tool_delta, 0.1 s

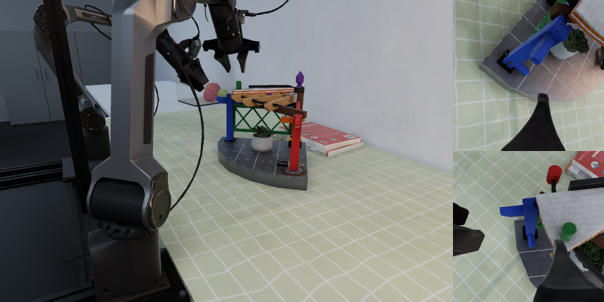R 25 65 840, 20 76 62, 95 1 -31, 34. L -74 120 917, 69 70 -16, 30 -48 -82, 49. Camera 337, 0 34 94, 100 0 0

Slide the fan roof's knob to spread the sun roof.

R501501505499500501499 L500500500500500500501
